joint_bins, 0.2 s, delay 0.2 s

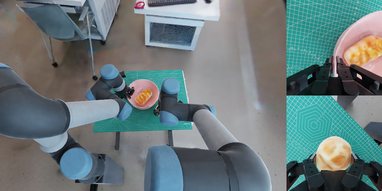R joints -185 -102 149 -140 -87 131, 305 -132 90, 5 5 -100, -69 72 0, 63. L joints -218 -84 137 -154 -98 -54, 393 70 83, 5 -21 -98, 25 -94 22, 7. Camera -84 -38 973, 48 1 -88, 0 -100 -2

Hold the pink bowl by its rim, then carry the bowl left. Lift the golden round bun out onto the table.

128 131 129 123 128 128 255 128 128 128 128 128 128 0
